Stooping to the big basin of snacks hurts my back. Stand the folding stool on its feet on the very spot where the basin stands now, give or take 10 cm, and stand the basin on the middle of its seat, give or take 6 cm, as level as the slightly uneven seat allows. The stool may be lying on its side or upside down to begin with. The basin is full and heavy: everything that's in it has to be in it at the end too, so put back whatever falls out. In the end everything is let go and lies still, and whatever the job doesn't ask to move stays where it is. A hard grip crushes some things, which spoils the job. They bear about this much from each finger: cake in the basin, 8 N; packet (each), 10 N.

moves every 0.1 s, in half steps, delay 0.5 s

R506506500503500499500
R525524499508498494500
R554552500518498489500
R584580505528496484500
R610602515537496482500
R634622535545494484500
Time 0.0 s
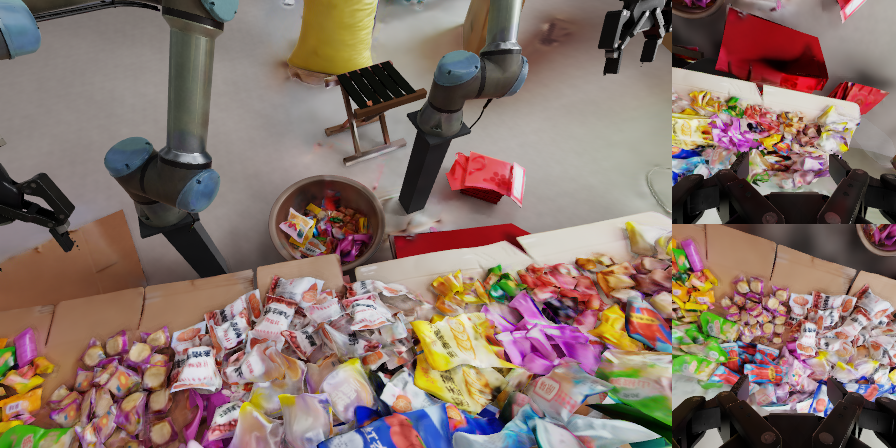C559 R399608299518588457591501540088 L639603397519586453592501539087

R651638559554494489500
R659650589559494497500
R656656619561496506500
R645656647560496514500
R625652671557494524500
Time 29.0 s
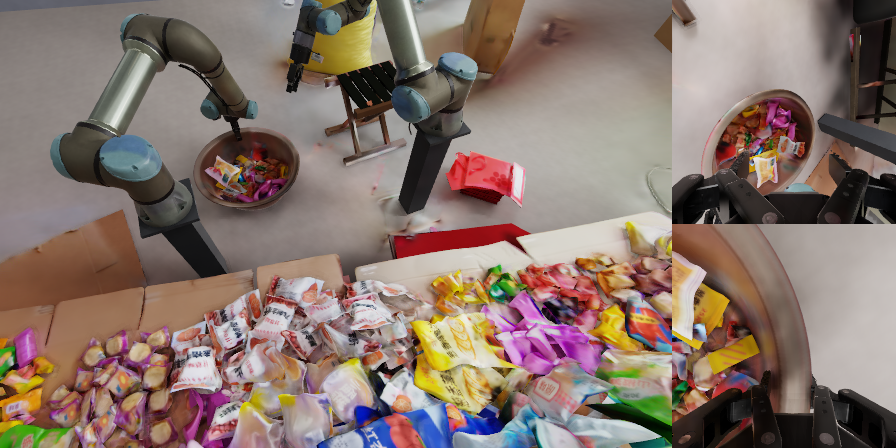C559 R380806562500600500465500594041 L455728546468579447488441420087

L648544671486524510500
L663542644488526513500
L700546646486528517500
L678542628489526515500
L679540599489524515500
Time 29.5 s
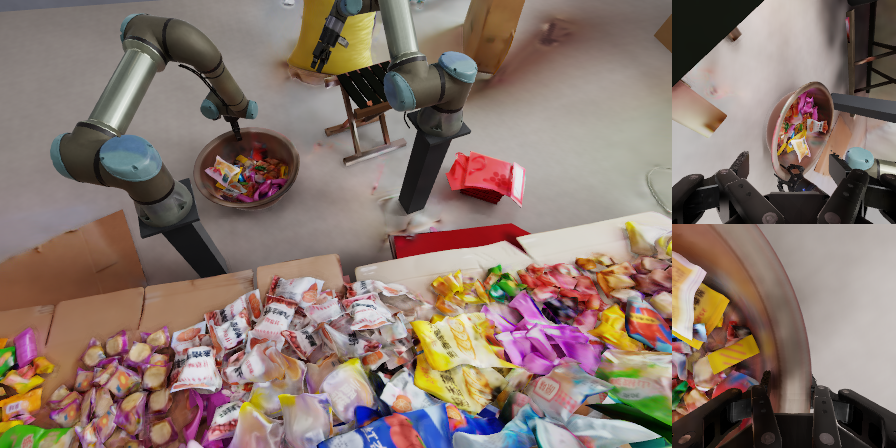C559 R380806562500600500465500594041 L481739598453569444476429433087

L703540590491528516500
L681536579493526515500
L666532551496524513500
L676532542495526515500
L724540546494532519500
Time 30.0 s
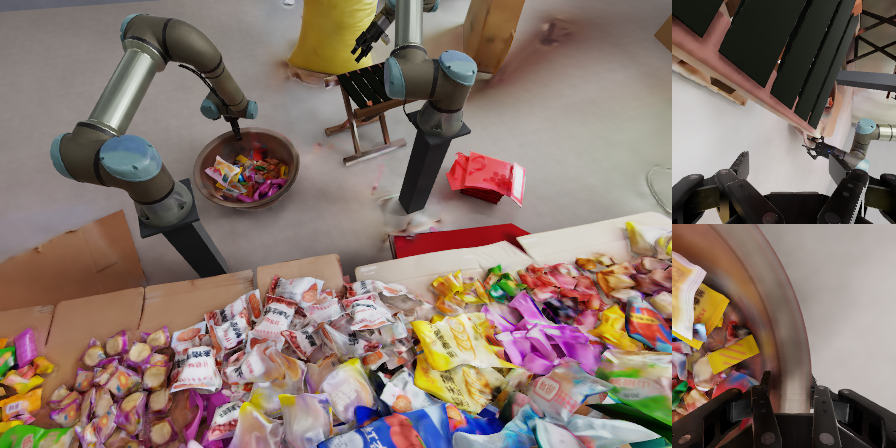C559 R380806562500600500465500594041 L521749632435557449472420447087

L681532523497526518500
L633524510498518512500
L581514502500512508500
L535506500499506504500
L509502499
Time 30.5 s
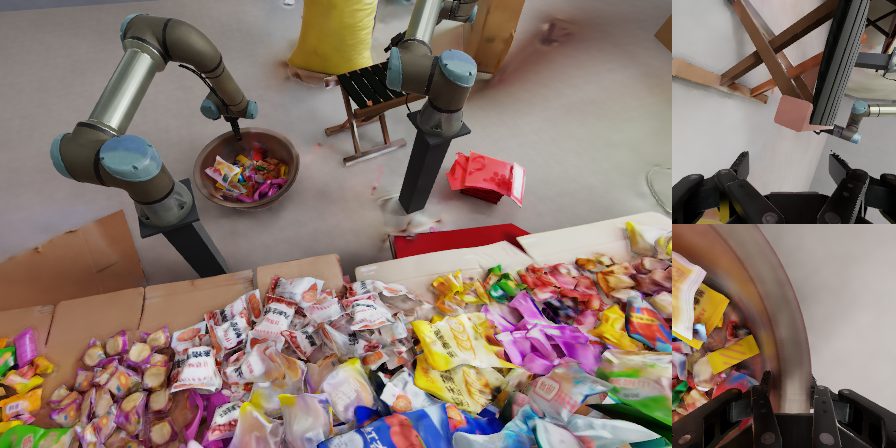C559 R380806562500600500465500594041 L565757648419545463472414457087

hold
hold
hold
L467560444485496508500
L396670309451492529500
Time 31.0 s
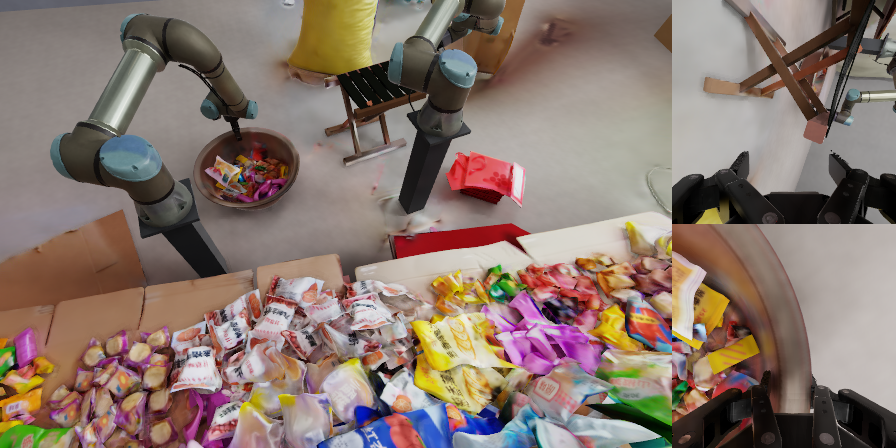C559 R380806562500600500465500594041 L588761650412538472474411462087

L404654322456492526500
L372664257443492535500
L392612295453492529500
L409590327461494524500
L475520452490498505500
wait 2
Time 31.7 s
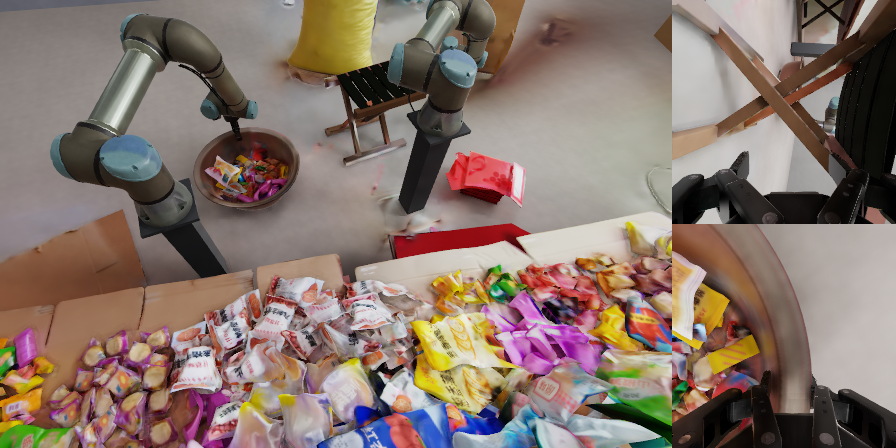C559 R380806562500600500465500594041 L574784623409518463488402482087

hold
hold
hold
hold
hold
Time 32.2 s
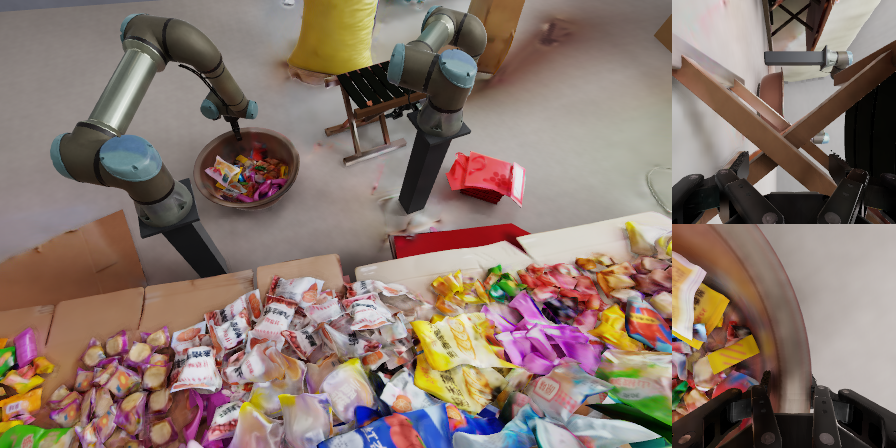C559 R380806562500600500465500594041 L561797599409500458499400501087

hold
L491502495
L481504492
L476506490500502500500
L479506494
L481504492
L483502493
L481500492
L483500495
L485500495
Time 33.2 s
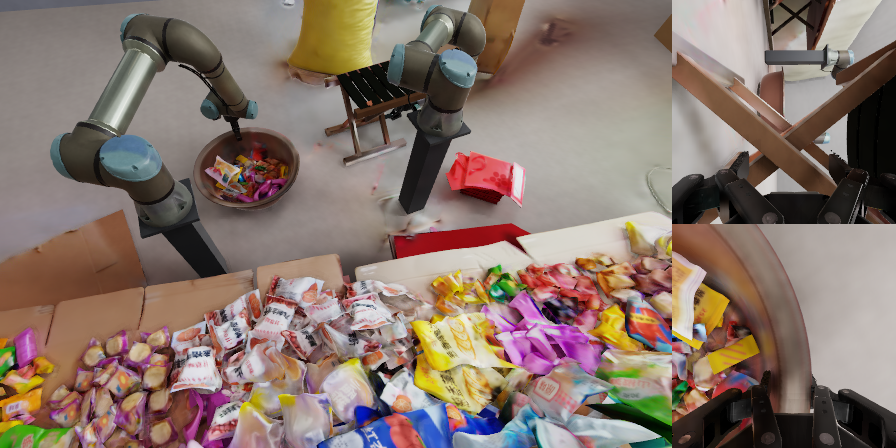C559 R380806562500600500465500594041 L559797598409500459499400501087

L487500494
L487500494
L487500494
L489500496
L490500497
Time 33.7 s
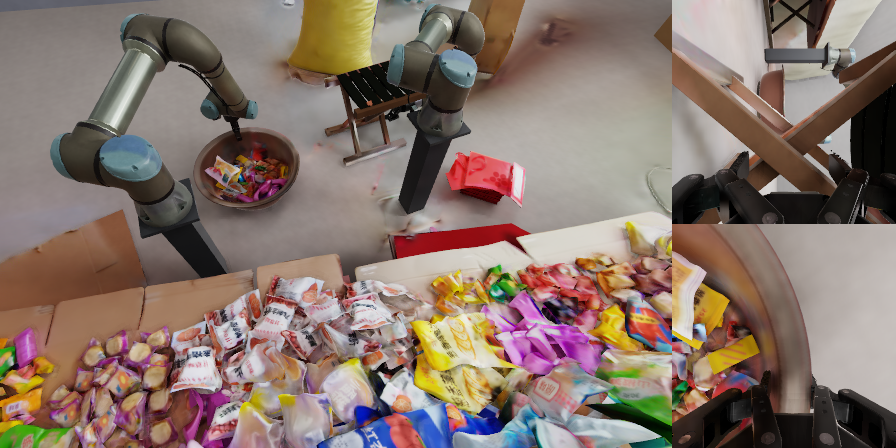C559 R380806562500600500465500594041 L556797597409500459499400501087

L492500498
L492500498
L494500498
L494500498
L494500498
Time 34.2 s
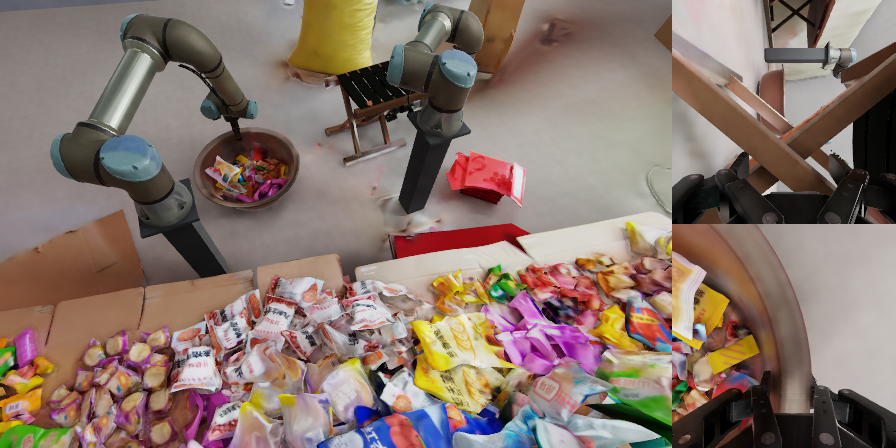C559 R380806562500600500465500594041 L553797596409500459499400501087

L492500498
L492500498
L492500498
L492500498
L492500498
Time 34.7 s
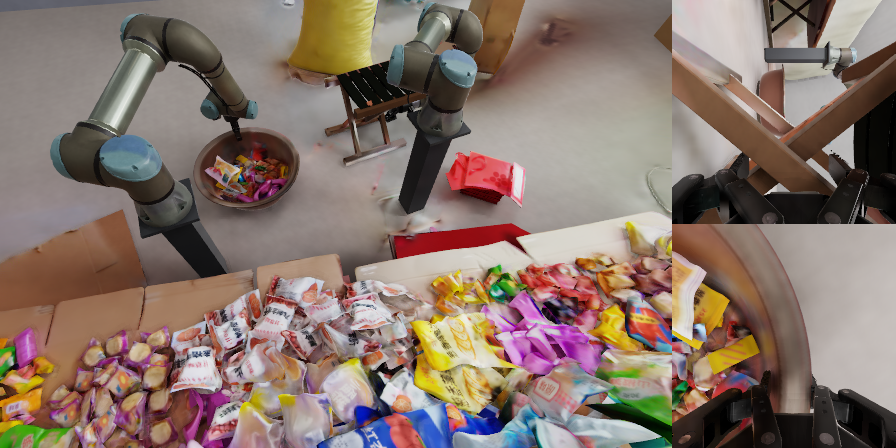C559 R380806562500600500465500594041 L552797595409500459499400501087

L492500498
L492500498
L492500498
L496500499
hold
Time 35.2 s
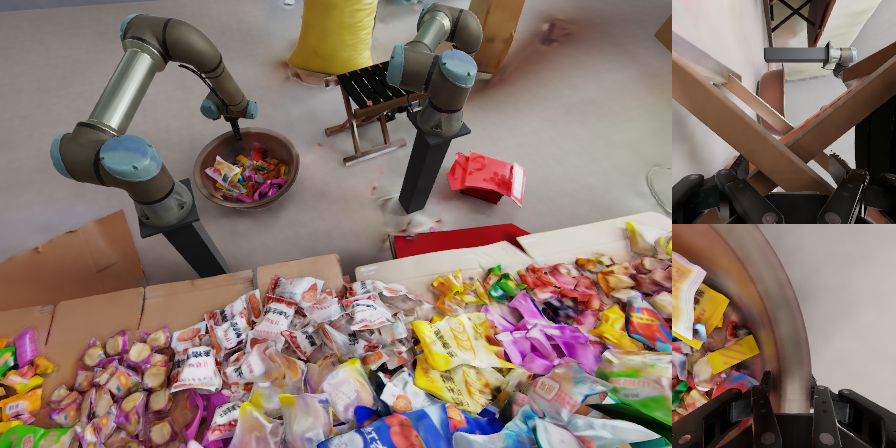C559 R380806562500600500465500594041 L551797595409500459499400501087

hold
hold
L496498499500500500494
L494498498500500500494
L496498499500500500488
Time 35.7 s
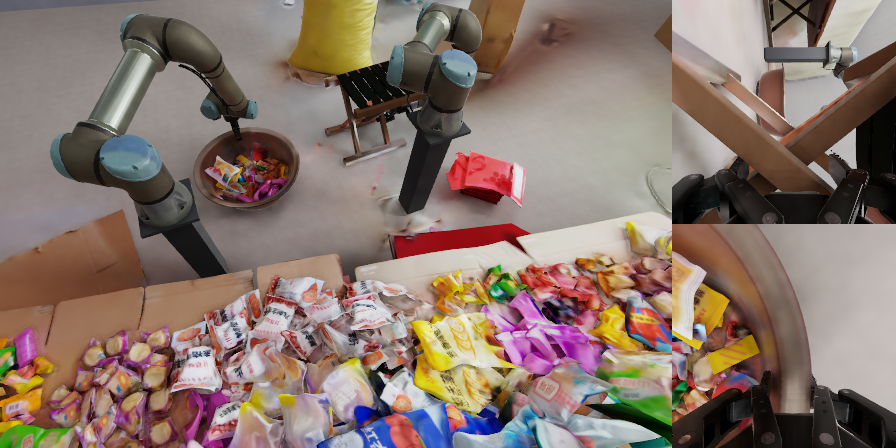C559 R380806562500600500465500594041 L550797594409500459499400501087

L498500499500500500494
L500498500499500502488
L500498500499500502494
L500498500500500500460
L499498497500500500460
L498494499500500500460
L499490502500500500460
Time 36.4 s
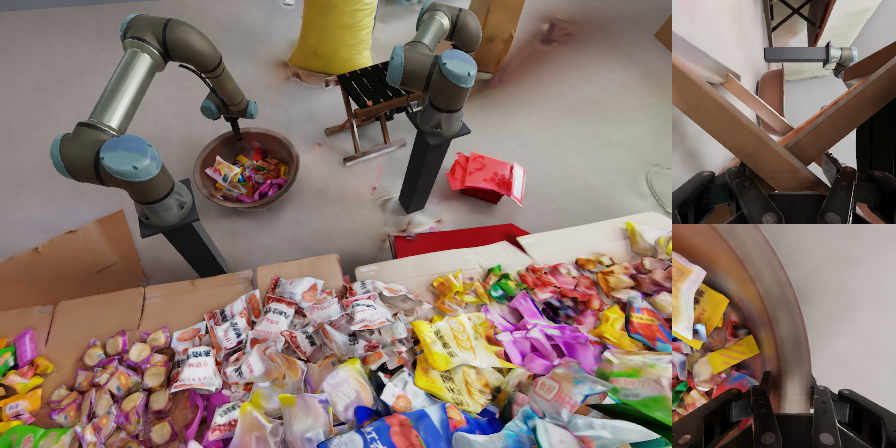C559 R380806562500600500465500594041 L549797594409500459499400501075

L499486502
L500484500
L500478500
L500470500
L501456503
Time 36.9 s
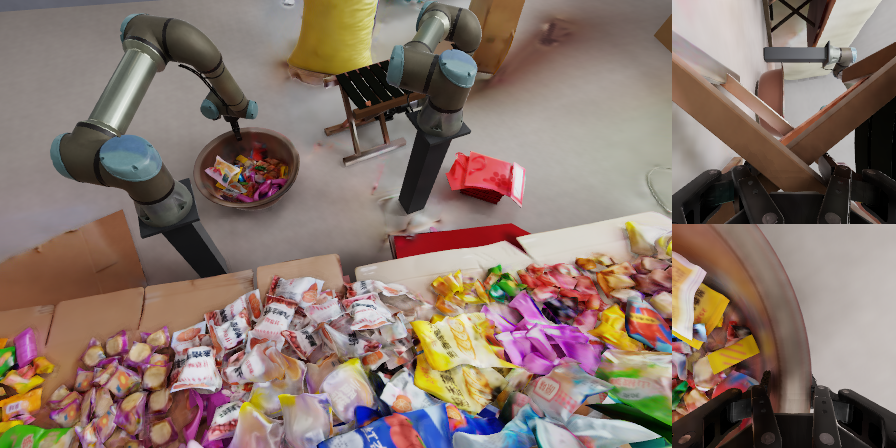C559 R380806562500600500465500594041 L549797594409500459500400501068

L501446503
L502440501
L500440500
L500450500
L500458500
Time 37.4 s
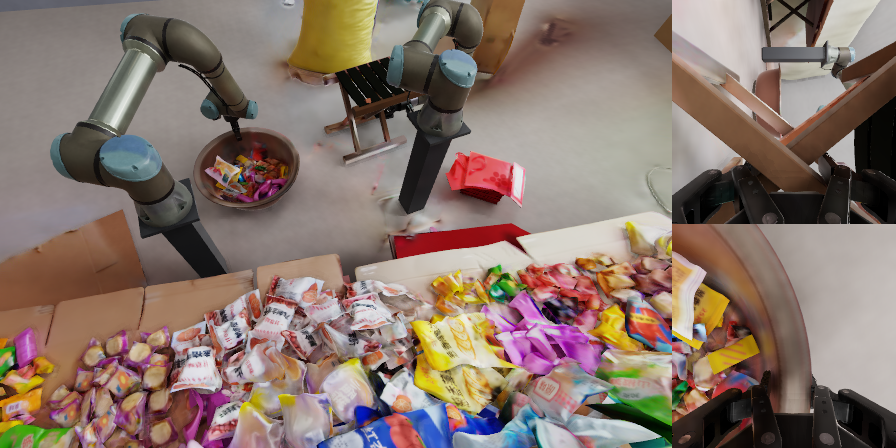C559 R380806562500600500465500594041 L549792594409500459499400501068

L500478500
L500488500
hold
hold
L470508449492486498490
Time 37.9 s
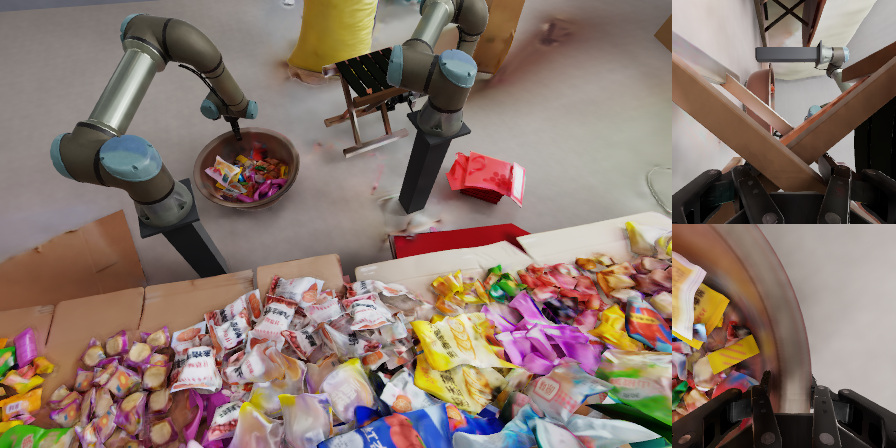C559 R380806562500600500465500594041 L549780594409500459499400501068

L415526334472456489490
L384538225456428480490
L420526291467446484490
L460514358481464488490
L486504450493486496490
L492500458493488496490
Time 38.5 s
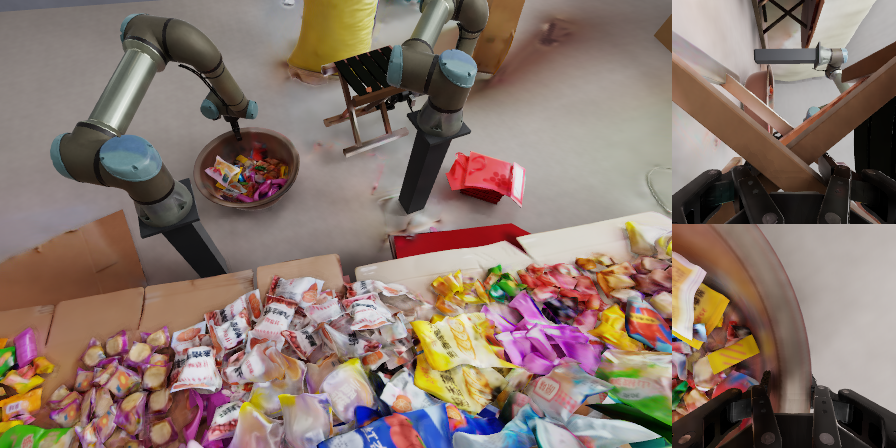C559 R380806562500600500465500594041 L546779589411500455498400504068

hold
hold
hold
L490500491
L461504469501496503490
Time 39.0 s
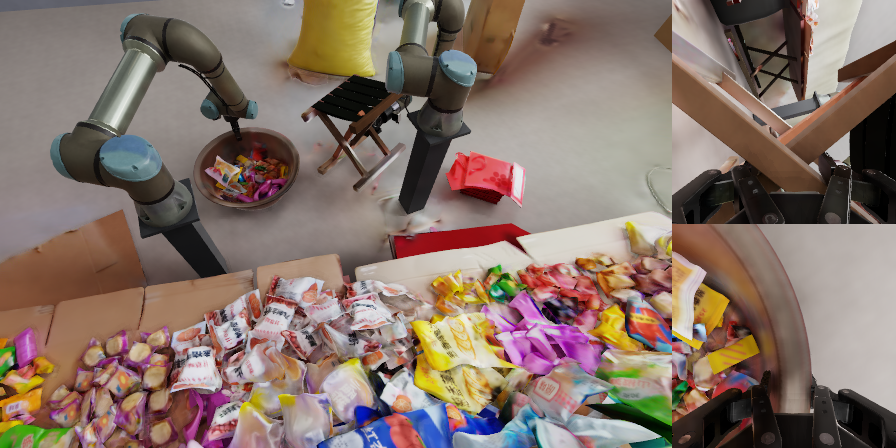C559 R380806562500600500465500594041 L532784552431497428484403520068

L420510433505492506490
L385514391506486508490
L364514349506484508490
L361514315508480509490
L370510284509478511490
L392506261509478511490
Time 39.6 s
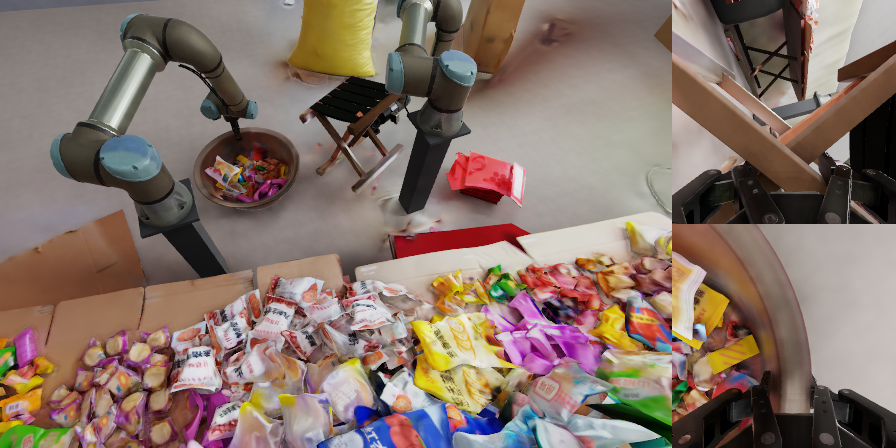C559 R380806562500600500465500594041 L528784549432497427484403519068

L420500249509478513490
L451494252507478513490
L479490263507478513490
L502486291505480510490
L516486325505484510490
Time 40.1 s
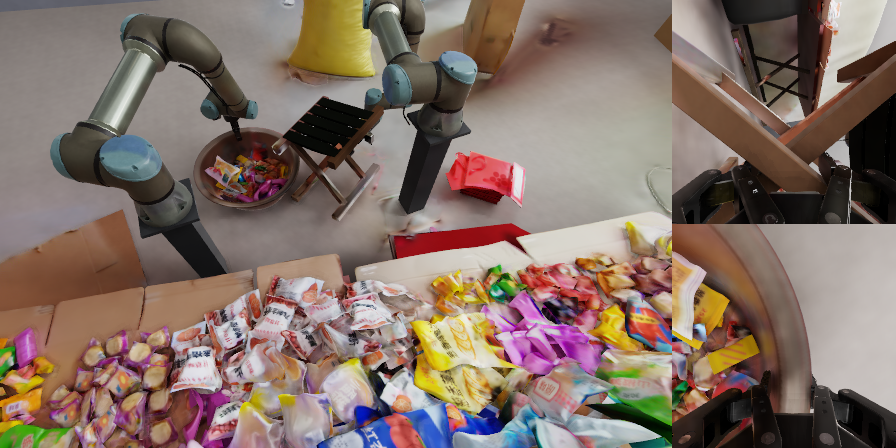C559 R380806562500600500465500594041 L499787511443497418489401511068

L522488369504488508490
L517492417503494505490
L509498463
L503500490
L503500497
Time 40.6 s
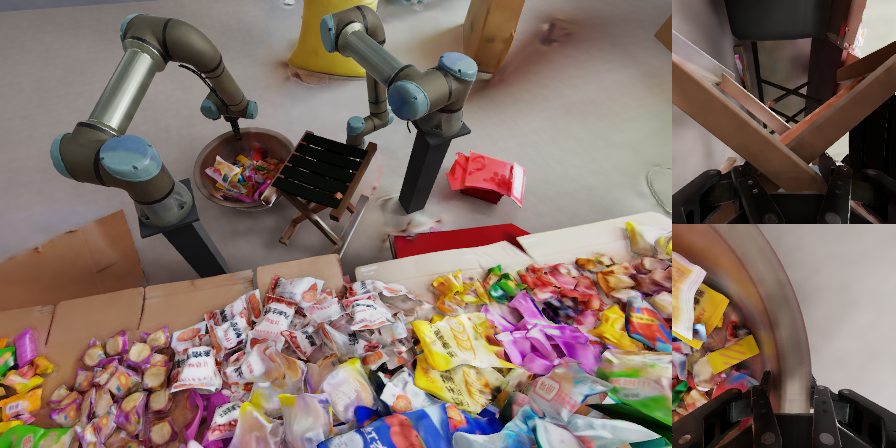C559 R380806562500600500465500594041 L491785459458498409497400504068

hold
hold
hold
L503512499498500499490
L502524501496500501490
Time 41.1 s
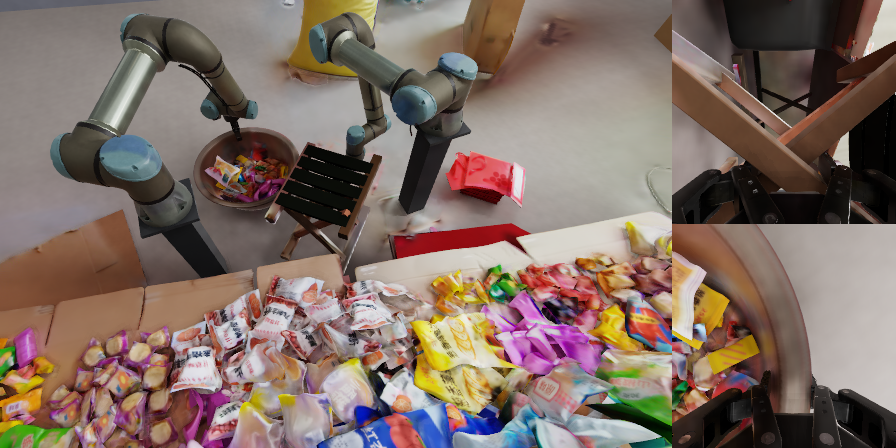C559 R380806562500600500465500594041 L493784445462498408500400502068

L501526503
L501526503497502501490
L502526501497502501490
L499534502495502503490
L499524502
L499522502
L500520500
L500520500
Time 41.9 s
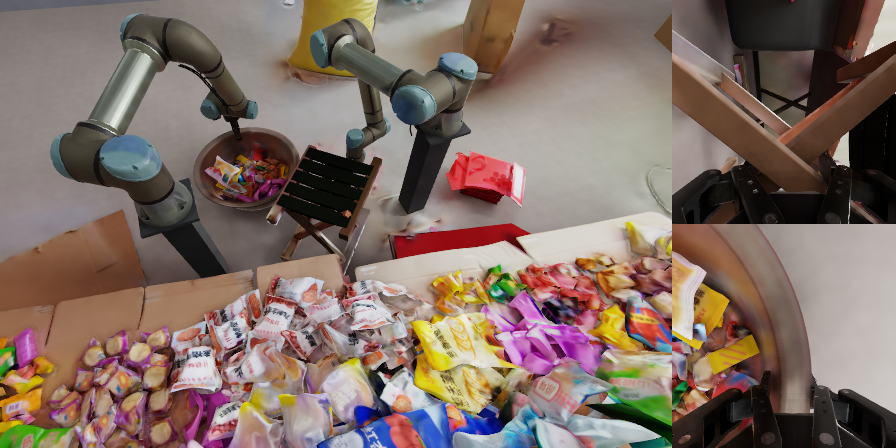C559 R380806562500600500465500594041 L493788445461496408501400504068

L500514500
L500510500
L500512500
L500508500500500500514
L500506500500500500505
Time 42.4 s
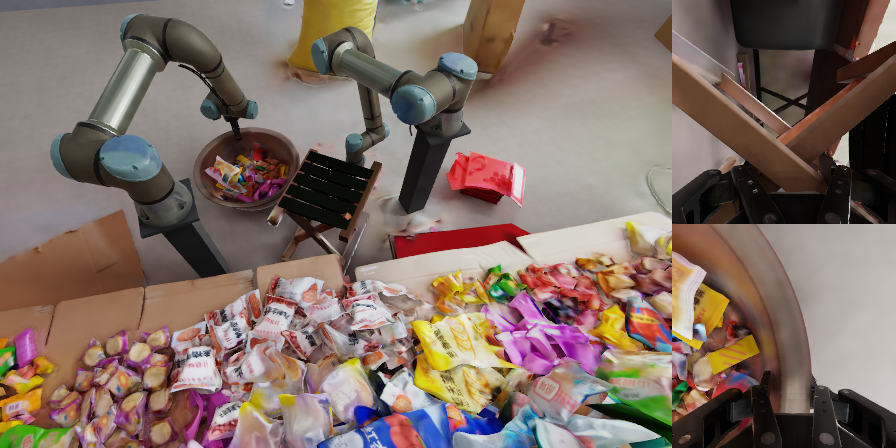C559 R380806562500600500465500594041 L493794445461494408502400506068

L500502500500500500519
L500504500500500500515
L505504512500500500512
L509506524
L508504521
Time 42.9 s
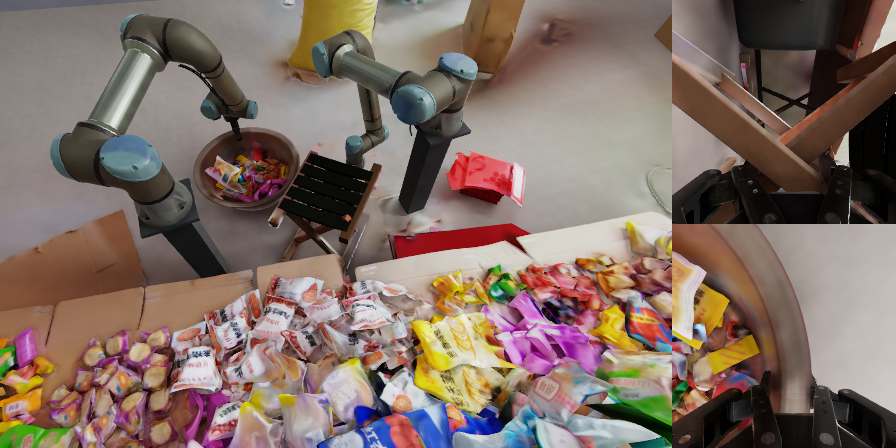C559 R380806562500600500465500594041 L493796445461494408502400506070

L506502521
L507500523
L511500533
L511500533
L510500528
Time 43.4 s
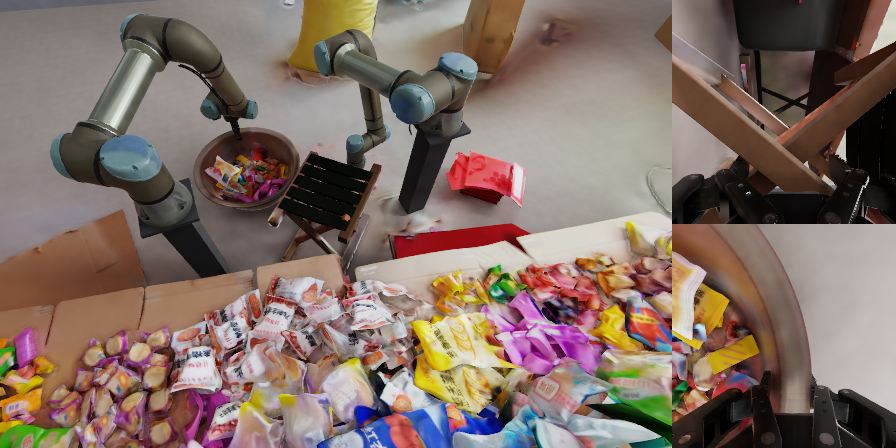C559 R380806562500600500465500594041 L495796447461493408502400507087

L513488538
L517476545
L520460556
L520454556
L522448559
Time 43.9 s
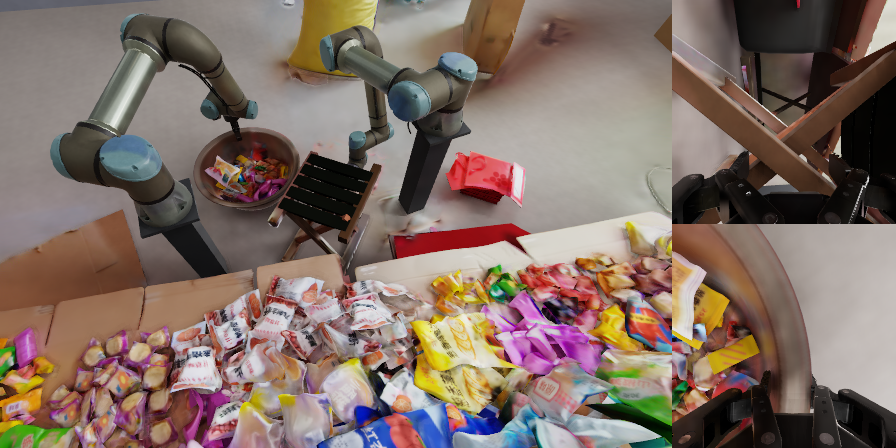C559 R380806562500600500465500594041 L497796453461493408502400507087

L522444557
L521444553
L518444550
L511466533
L504486516
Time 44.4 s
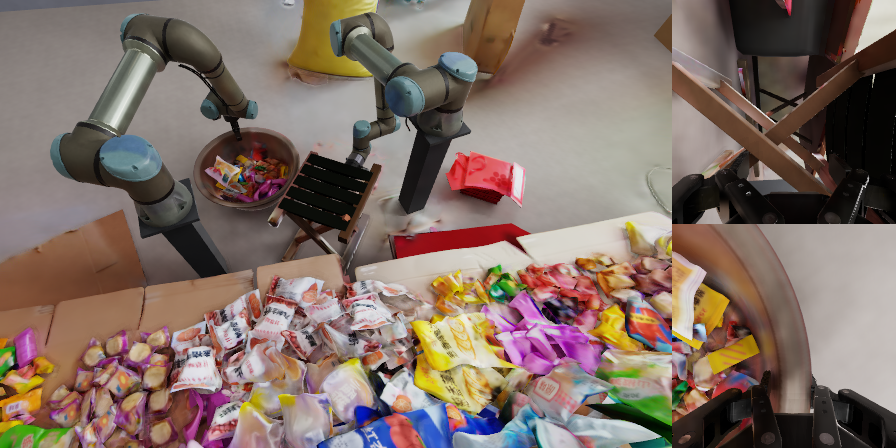C559 R380806562500600500465500594041 L501789463461493408502400507087

hold
hold
L500508506507494498500
L503524518524474497500
L500542542549448492500
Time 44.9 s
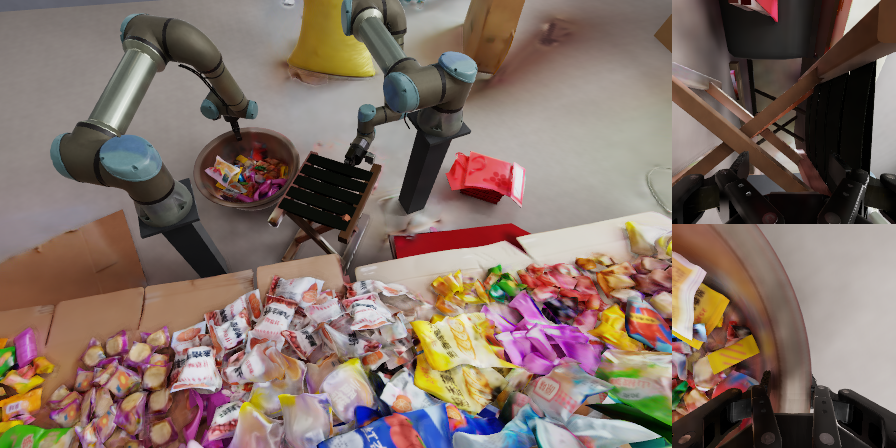C559 R380806562500600500465500594041 L506777473461493408502400507087

L479552575574430491500
L439544611595424490500
L386518632608430496500
L337478634612444503500
L310438613602460515500
L321418579582474519500
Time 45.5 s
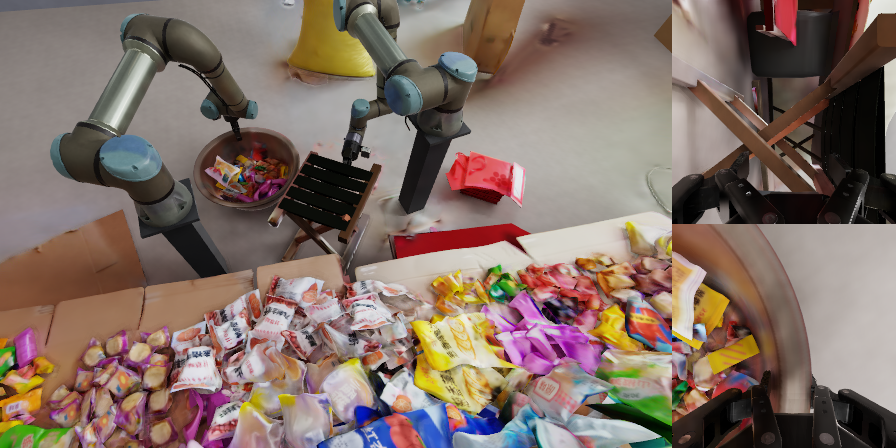C559 R380806562500600500465500594041 L506782478481513403499401487087

L374432543552486516500
L440466517523494507500
L484490505506498502500
hold
hold
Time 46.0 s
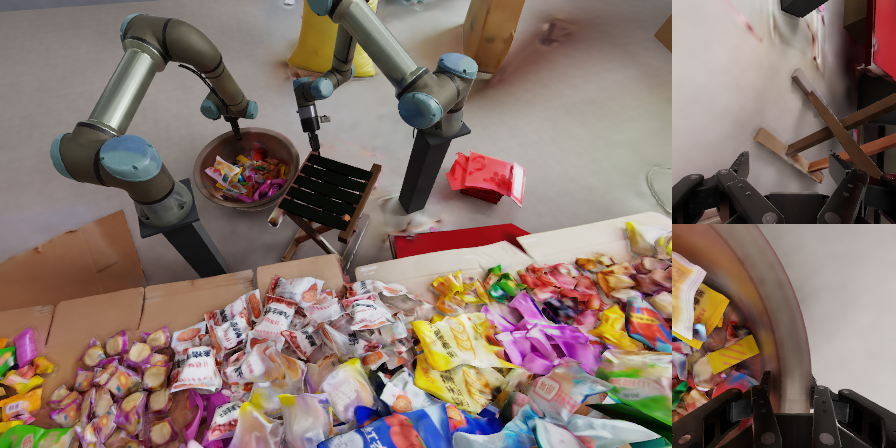C559 R380806562500600500465500594041 L476780504518581444520441422087

hold
L485506493504500501500
L447526475515496500500
L397554441529494501500
L355574401541490504500
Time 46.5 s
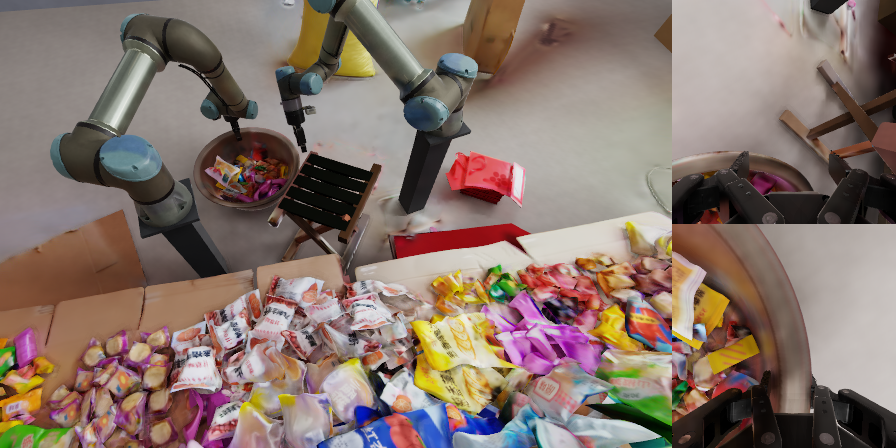C559 R380806562500600500465500594041 L464774508516589458526455415087

L334580359545492512500
L334576327542494519500
L355566313537498524500
L392552328526498523500
L435534379516500517500
L473516444506500508500
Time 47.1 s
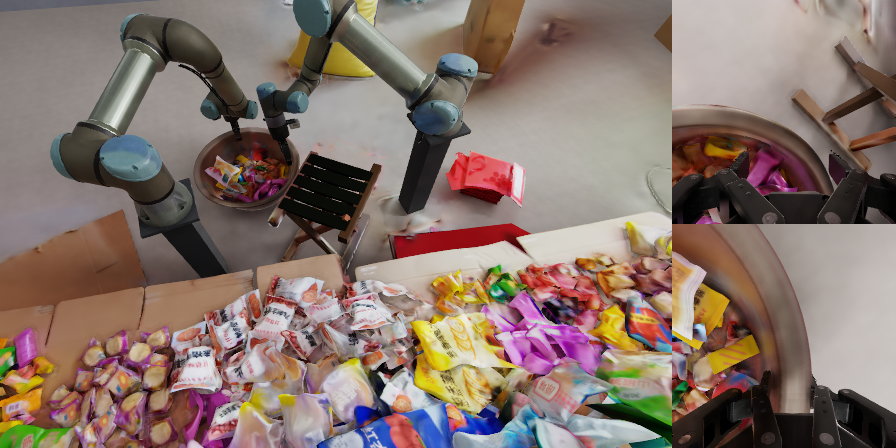C559 R380806562500600500465500594041 L444783496516596477531473409087

L496506486
hold
hold
hold
L503510499500500500483
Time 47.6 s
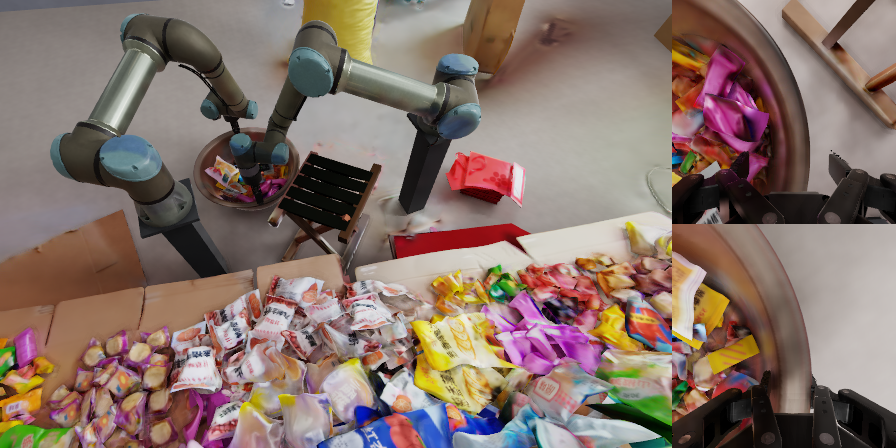C559 R380806562500600500465500594041 L418795461500600499535499406087

L503518497500500500483
L501524496500500500476
L499522497500500500492
L500522500500500500493
L500522500
L500524500
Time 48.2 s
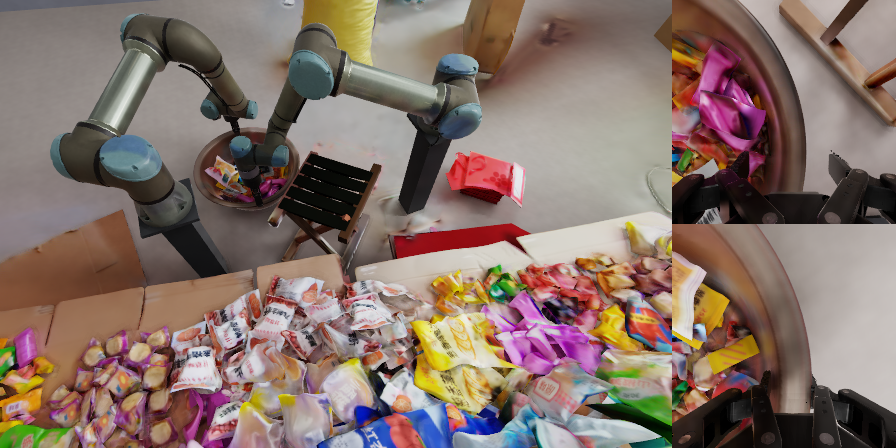C559 R380806562500600500465500594041 L418796460500600500535500406079

L498524499
L500522500
L500522500
L500522500
L500522500
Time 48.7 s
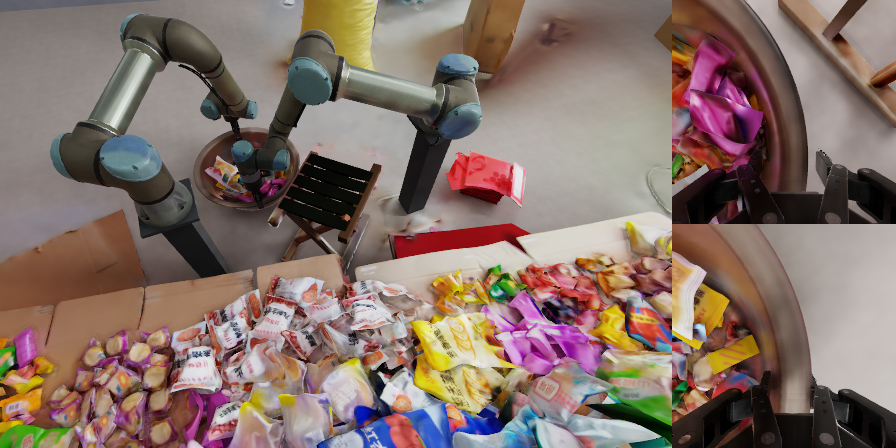C559 R380806562500600500465500594041 L418801460500600500535500406063

L500516500500500500493
L500512500500500500493
L500504500500500500485
L500500500500500500492
L500498500500500500484
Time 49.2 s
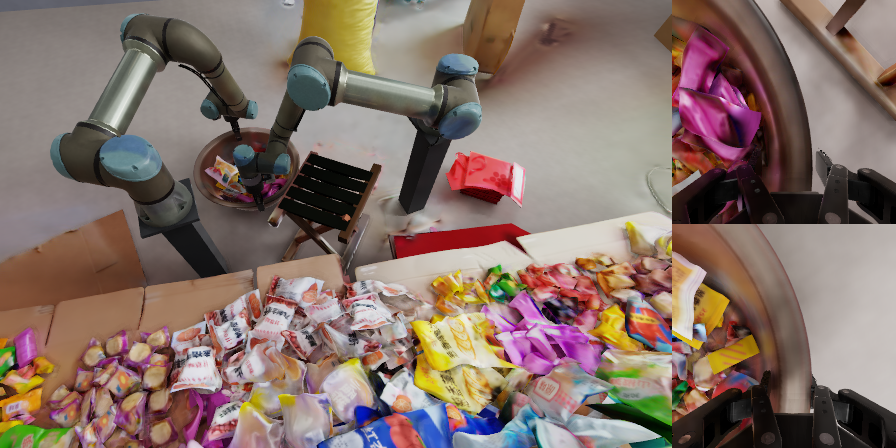C559 R380806562500600500465500594041 L418806460500600500535500406063

L498496499500500500491
L498494499500500500460
L497492501500500500460
R501494498 L497488501500500500460
R501490498 L496484501500500500460
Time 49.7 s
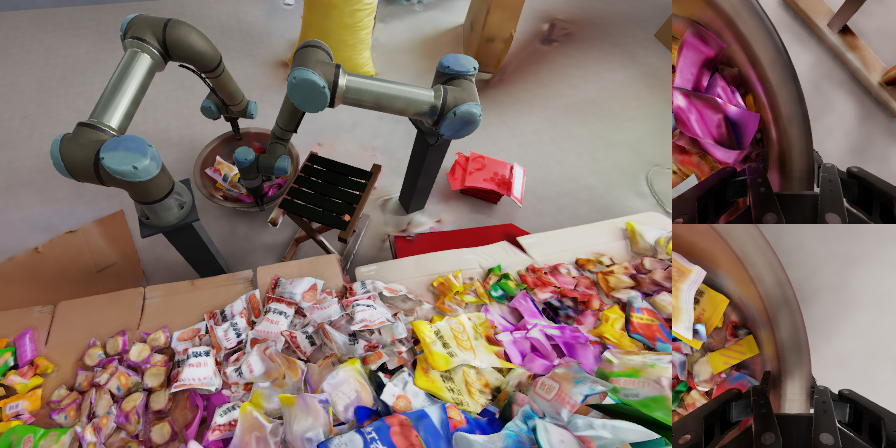C559 R380806562500600500465500594041 L418808460500600500535500406048

R500474500 L496470501
R500464500 L494458500
R500448500 L494444500
R502440501 L494438500
R502458501 L493454502
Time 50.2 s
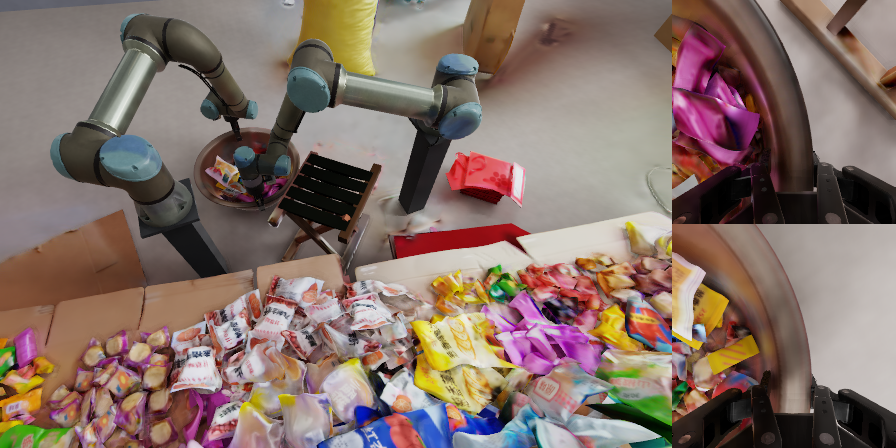C559 R380806562500600500465500594042 L419807460501600500535499406042

R502480501 L494476500
L494494500
L494494500
L494494500
L494494500
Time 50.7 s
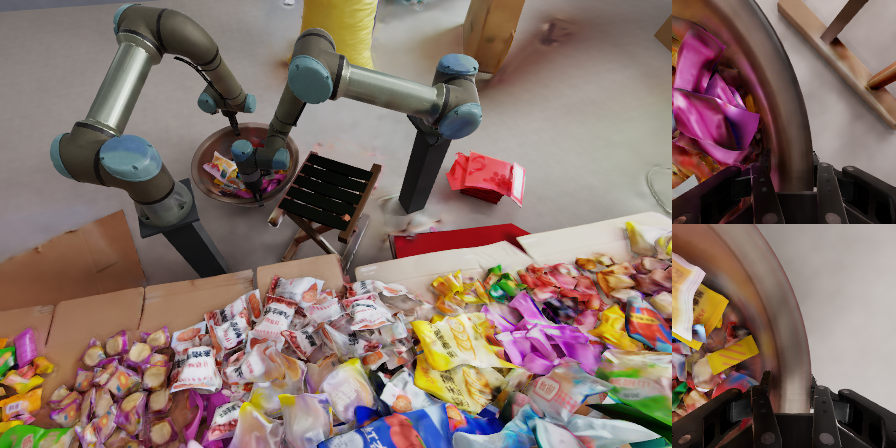C559 R380797562500600500465500594042 L419798459501600500535499406042

L494494500
L494494500
R500484500 L494482500
R503472499 L494468500
R503450499 L496448499
R503440499 L496436499
R506422495 L499418496
R509410492 L500406492
R512394487 L506390487
R515386484 L509382484
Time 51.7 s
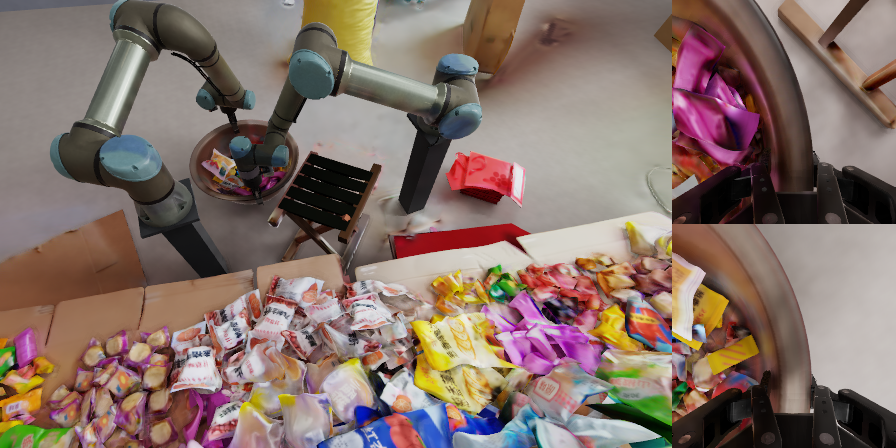C559 R380793562500600500465500594042 L419794459501600500535499406042

R521382479 L513378479
R522382475 L516380476
R528384471 L522382471
R532386466 L525382466
R538390459 L531386459
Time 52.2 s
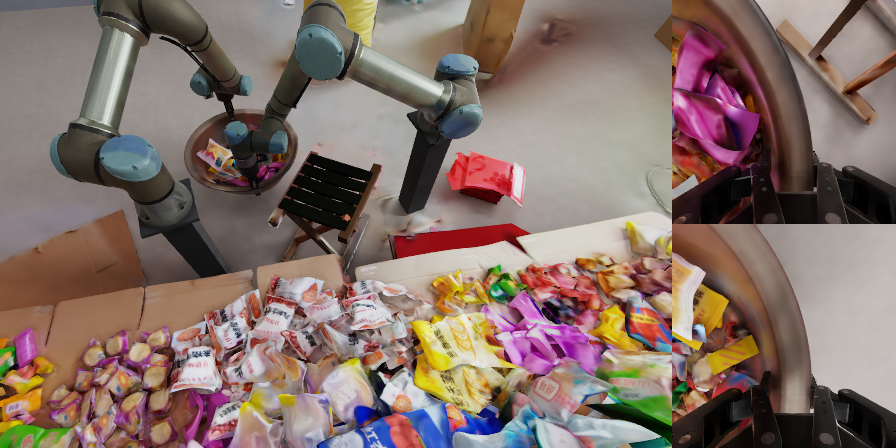C559 R381774560500600500465500594041 L420775458501600500535499406042

R540394458 L534390458
R545402455 L539400455
R546410453 L539406454
R548420452 L542416452
R548428452 L542424452
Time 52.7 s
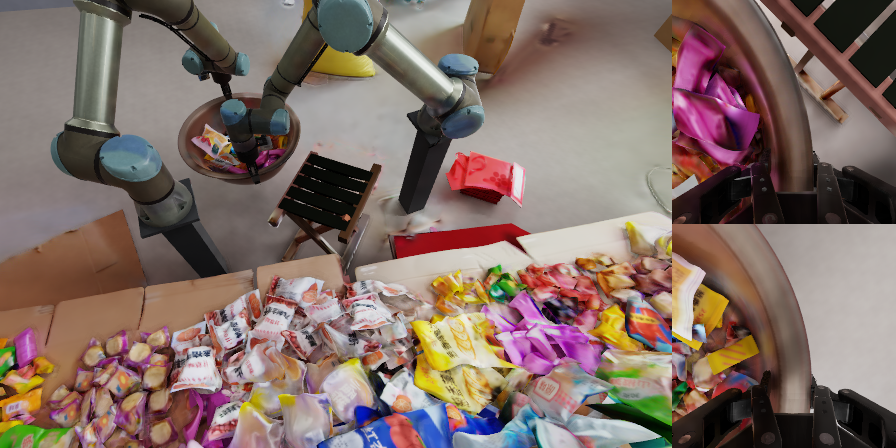C559 R387748554500600500465500594042 L426749451501600500535499406042

R547440456 L541438454
R545450457 L538446457
R535466467 L531462468
R529476475 L525472474
R523482480 L519480481
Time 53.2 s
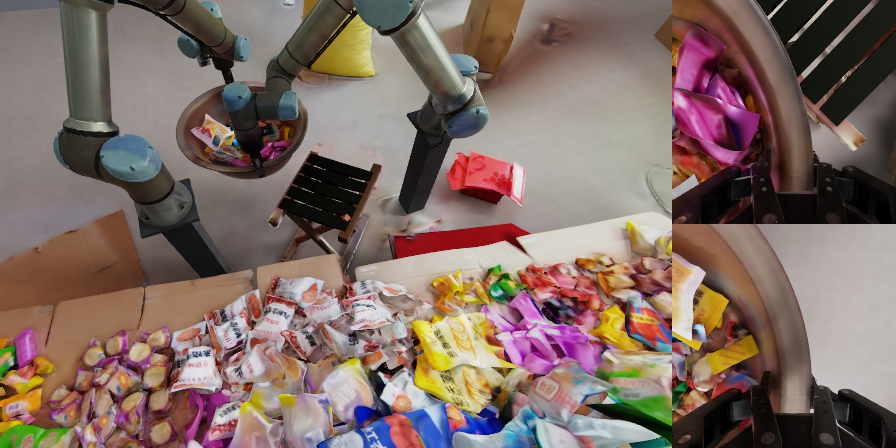C559 R396727543500600500465500594042 L435728441501600500535499406042

R523482480 L519480481
R521482479 L519480481
R523484480 L519482481
R520486483 L515484484
R520488481 L516486482
